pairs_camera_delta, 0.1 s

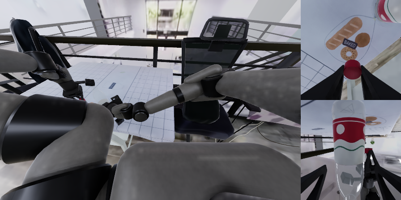R -253 23 468, -74 -23 63, -63 56 -54, 89. L -406 -2 496, -1 68 73, 52 62 -58, 29. Base. Camera 471, 0 -69 -73

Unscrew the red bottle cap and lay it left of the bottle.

R: position x=+16 y=+7 z=-13 rotation rx=+0.0 ry=-0.1 rz=+0.0 grip=+1 | L: position x=-4 y=+32 z=+28 rotation rx=-0.8 ry=+1.8 rz=+1.6 grip=-29 | base forward=+0 left=+0 turn_left=+0.0
